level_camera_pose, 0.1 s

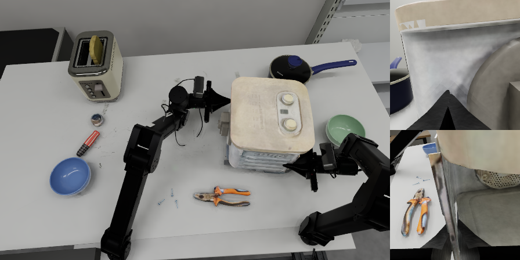R 277 746 269, -96 25 12, 15 10 98, 5. L 108 731 504, 99 -10 -9, -8 9 -99, 0. Camera 857, -2 88 47, 100 2 0
R569687317404525512515510598005 L527683376599490491492509401000

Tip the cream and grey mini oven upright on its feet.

R571688320404524517517499598000 L527683376599489492493509401000
